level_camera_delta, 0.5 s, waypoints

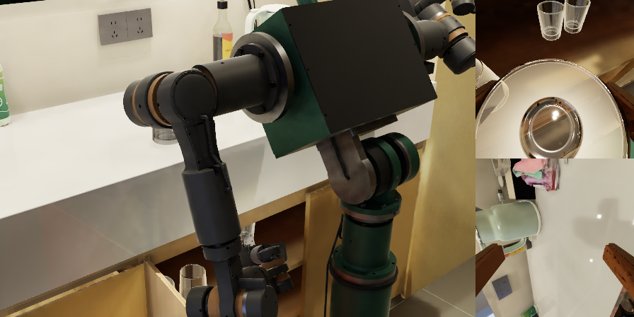R 412 366 1689, -49 64 59, 40 77 -50, 72. L 22 866 1319, -17 57 80, 98 -1 21, 69. Camera 543, 0 40 92, 100 0 0

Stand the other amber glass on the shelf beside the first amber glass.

R500500500500500500500 L439554578500452500459
